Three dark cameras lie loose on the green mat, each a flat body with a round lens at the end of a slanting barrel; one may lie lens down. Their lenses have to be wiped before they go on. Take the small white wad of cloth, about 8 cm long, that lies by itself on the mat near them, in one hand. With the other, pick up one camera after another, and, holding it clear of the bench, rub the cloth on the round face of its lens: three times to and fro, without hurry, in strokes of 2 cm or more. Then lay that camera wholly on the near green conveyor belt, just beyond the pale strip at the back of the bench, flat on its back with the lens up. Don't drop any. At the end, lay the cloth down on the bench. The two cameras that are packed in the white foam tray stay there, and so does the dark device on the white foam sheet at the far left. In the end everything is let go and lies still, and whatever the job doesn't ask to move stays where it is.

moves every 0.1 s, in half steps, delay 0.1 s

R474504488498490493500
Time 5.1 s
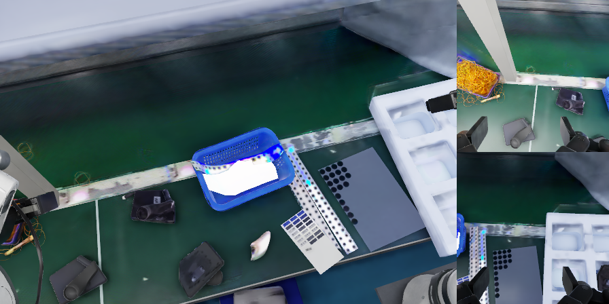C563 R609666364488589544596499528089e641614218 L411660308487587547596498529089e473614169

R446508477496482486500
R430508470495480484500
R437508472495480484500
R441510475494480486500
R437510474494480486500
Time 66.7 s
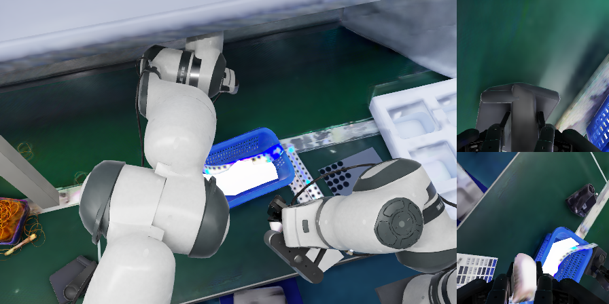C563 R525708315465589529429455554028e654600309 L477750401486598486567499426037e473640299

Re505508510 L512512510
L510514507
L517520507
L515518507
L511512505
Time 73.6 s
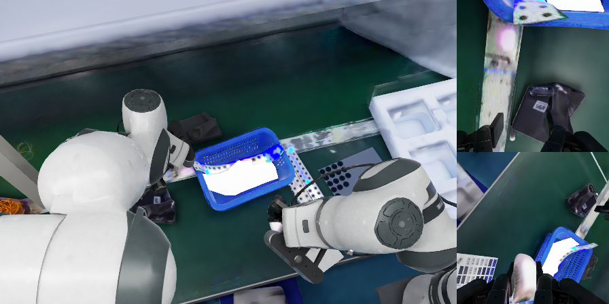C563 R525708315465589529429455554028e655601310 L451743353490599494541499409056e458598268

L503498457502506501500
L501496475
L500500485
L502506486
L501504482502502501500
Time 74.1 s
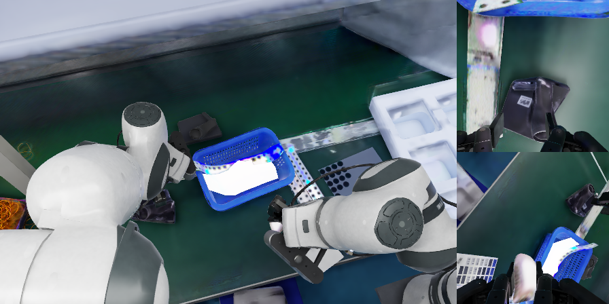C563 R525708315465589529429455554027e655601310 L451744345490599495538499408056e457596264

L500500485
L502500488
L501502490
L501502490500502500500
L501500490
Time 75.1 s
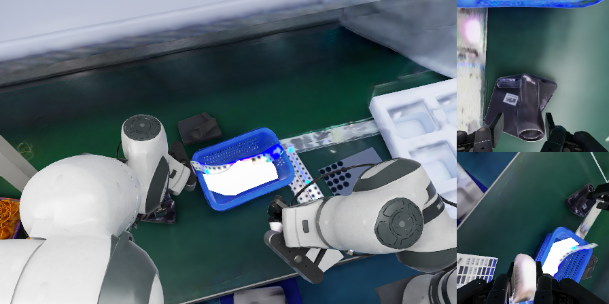C563 R525708315465589529429455554027e655601310 L452745340491599496537499407056e457595262

L511536499
L509546499
L504540501
L501528502
L501526502
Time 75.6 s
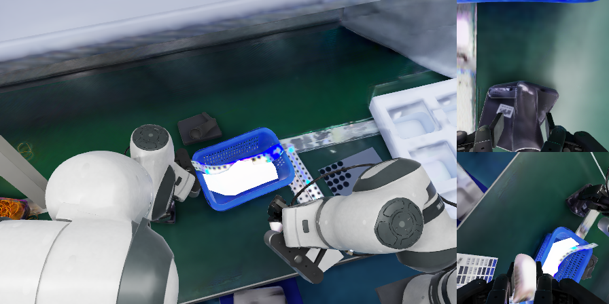C563 R525708315465589529429455554027e655601310 L453753340489599496536500407056e459598267

L501522502
L501516502
Re504506507 L501506502501500498460
Re504506507 L501502502501500498460
L499502502500500500460
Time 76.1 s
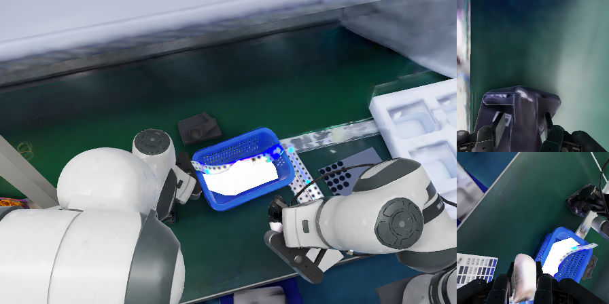C563 R525708315465589529429455554027e655601310 L453756340490599496536500407047e460600270

L502502501500502500460
L501498498500502500463
L499498498500500500463
L500496500500500500463
hold
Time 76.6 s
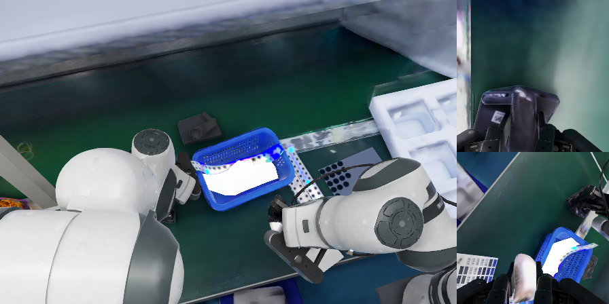C563 R525708315465589529429455554027e655602311 L453756340490599497535500406037e460599269

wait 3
L503476497500494500490
L506454494501488498490
L510452488499476496490
L509470486497466495490
L512484489495464494490
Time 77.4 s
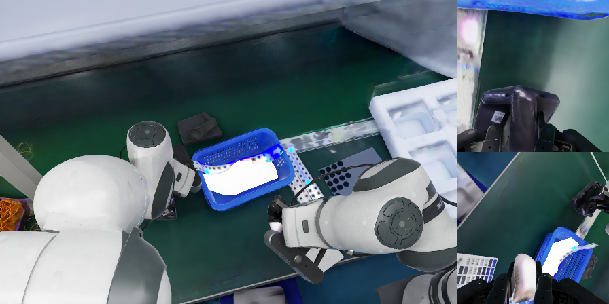C563 R525708315465589529429455554027e655602311 L455748338493600495548499412037e458595263

L516482490496464493490
L516476490496462493490
L514480488495462494490
L517482486495464496490
Re505508510 L517482486495464496490
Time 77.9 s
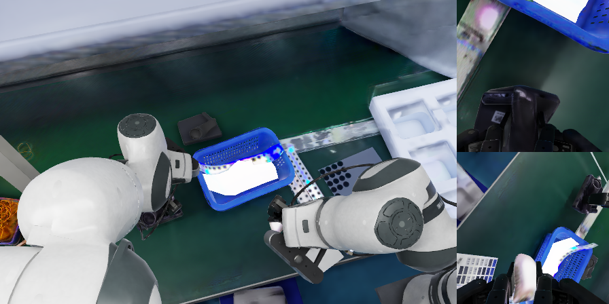C563 R525708315465589529429455554027e655602311 L458743335500600490576493435037e456593259

Re505508510 L517482486493462496490
L517484486494462494490
L519484487493464496490
L517484486493462496490
L519484485490462497490
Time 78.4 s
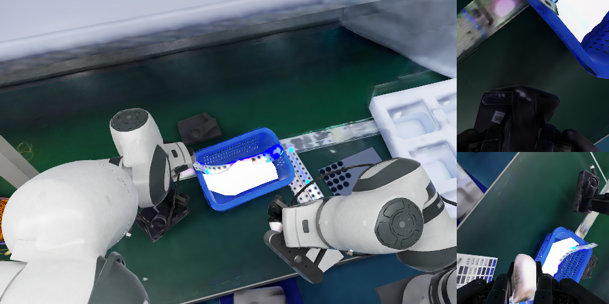C563 R525708315465589529429455554027e655602312 L462739332508599485593487466037e455591255

L519484485490464497490
L519486485490464499490
L519486485490464497490
R476498490 L519486485490464499490
R451494481499502498490 L519486485488464498490
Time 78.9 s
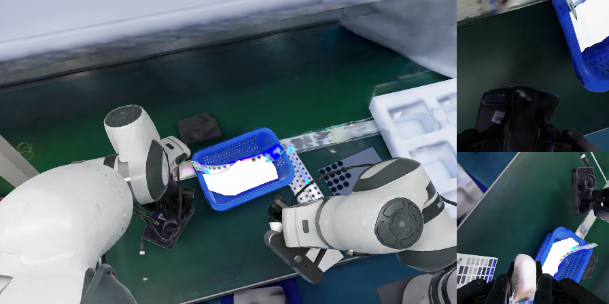C563 R524707314465589529429455554027e652601312 L467735327516597480599484505037e453590252

R435492472497504495490e410466506 L519484485488464498490
R434490471499504496490e411468498 L519484487488464498490
R441492475499504498490 L519484487487464500490
R440494477499504498490 L521486486487464500490
R436496478497504495490 L521486487485464500490
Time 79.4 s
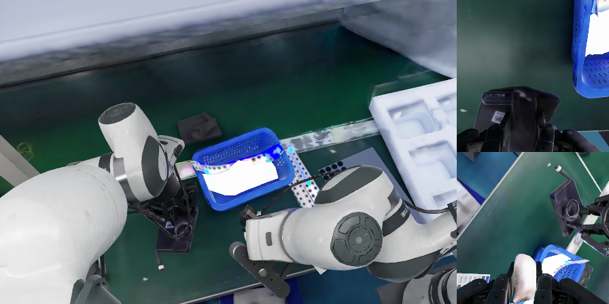C563 R509705308468590529429457556027e636596312 L471731324523594476592487537037e452589250

R433498479499504496490 L521486486485464500490
R461500490 L512492493492480500490
R466506500498502499490 L512492495494484500490
R467508506 L512492493489478501490
R455506505499502498490 L513490491489480501490
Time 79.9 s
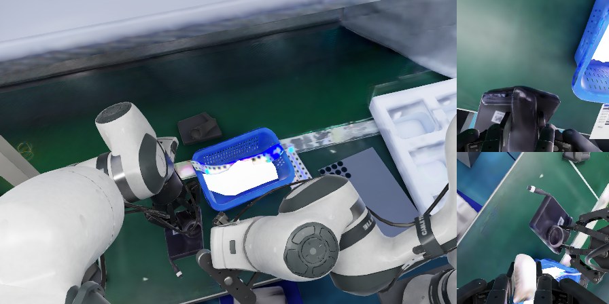C563 R497705306471591528430459558027e621591305 L475729321529592473580493559037e451589248

R472504496 L509494499496490501490
R482508503 L509496499496490501490
R488510513 L509496499496488501490
R484510512 L509496499496490499490
R484506505 L509496499496490499490
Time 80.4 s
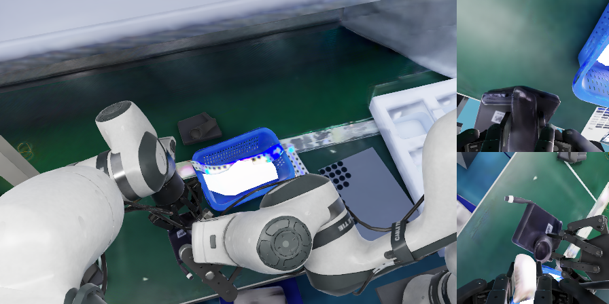C563 R491707307472592528430460559027e613590299 L477727320531591471573497569037e451589248

R486508506 L507498498496492499490
R487508509 L504498499496492501490
R488506507 L506496500496492501490
R488504505 L506496500496494499490
R493504502 L504498501
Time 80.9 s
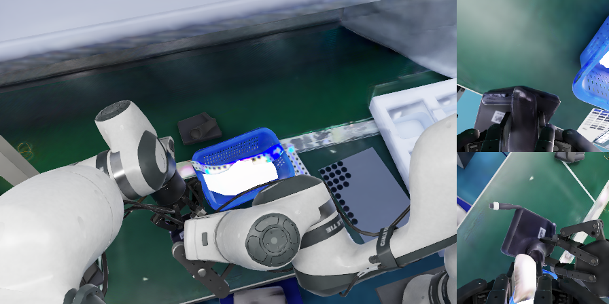C563 R488708309472592529430460559027e608589295 L478726319533590470568500574037e451589248

hold
hold
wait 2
R503502505
R505504512
R505504512498498501490
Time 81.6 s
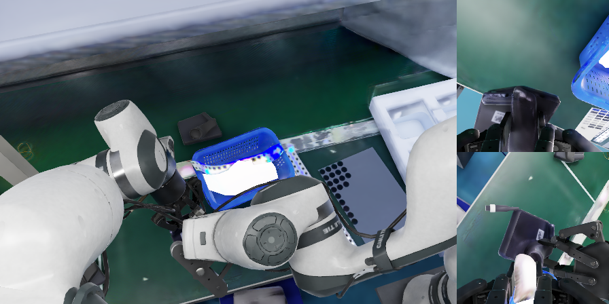C563 R488709310472592529430460559027e607589293 L479726320533589470567500574037e451589248

R502506507
R501506504
R499508504
R498508501
R496508501
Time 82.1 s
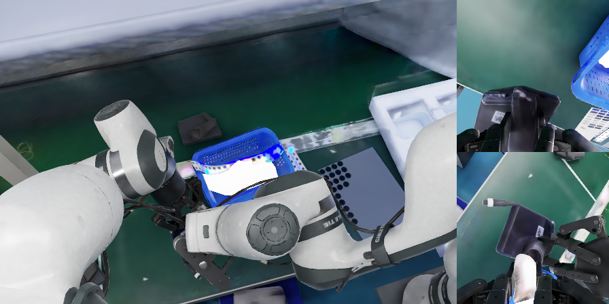C563 R488710312472592527429461559027e607589293 L479726320533589470567500574037e451589248

R498508501
R497508503
R498508501
R498510501
R498510501
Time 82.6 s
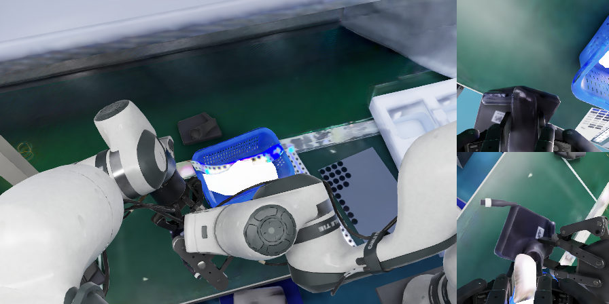C563 R487712312471592527429460559027e604589289 L479726320533589470567500574037e451589248

R500500500
R500500500 L505496497
L504496499
R500502500 L503498497
R503498497 L505498497
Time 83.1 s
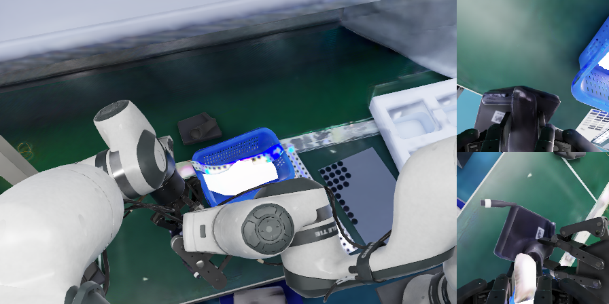C563 R487712312472592527429461559027e602588284 L478727320533589470567500574037e451589248

R504496499 L504496499
R504496499 L504498499
R504496499
R505496497
R502498501
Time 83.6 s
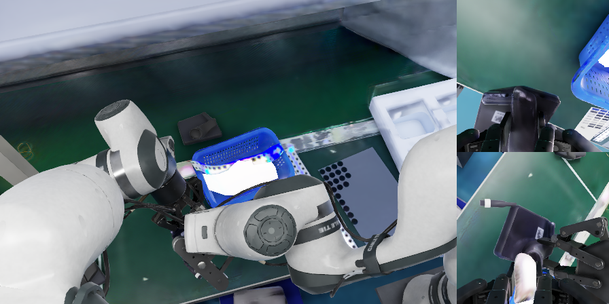C563 R488712312472592528429460559027e604589288 L479726319534589469567500574037e451589248

L496502501
R495500494 L496502501
R490504491 L496502501
R482506482 L496502501
R478508476
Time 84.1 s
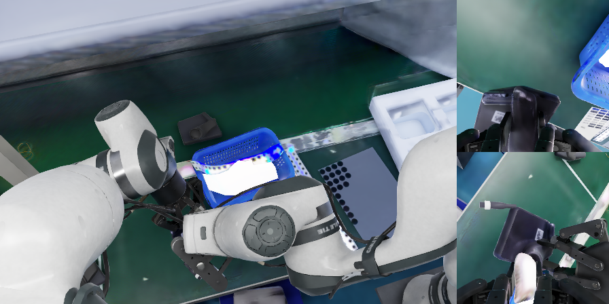C563 R487712311472592527429461559027e603589286 L479726319533589470567500574037e451589248

R480506475 L503498503
R488510484 L503498503
R501504504
R505504512 L499502498
R516506517 L499502496
